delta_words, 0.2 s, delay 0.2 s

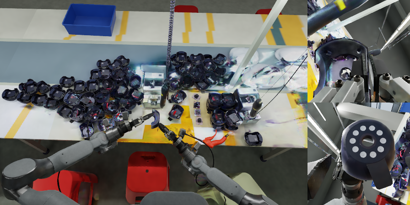R 27 966 416, -72 -29 63, -7 93 35, 100. L -5 915 446, 90 -9 43, 7 -94 -34, 5. Camera 1148, 0 87 49, 100 0 0

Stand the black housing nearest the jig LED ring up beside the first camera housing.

R left 12 up 4 away 10 tipaway 0 close 37 L tipaway 0 close 5
